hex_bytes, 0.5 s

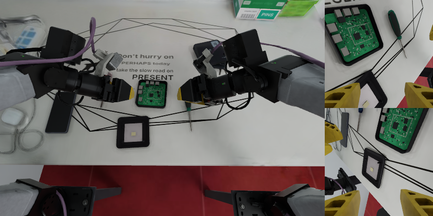R 65 426 225, -77 63 6, 63 74 23, 43. L -108 430 240, 72 68 14, 67 -64 -38, 47. Camera 555, 0 91 41, 100 0 0

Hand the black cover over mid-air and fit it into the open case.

63E790A487E36BD99B7DF5FD75472184674F5CB82B
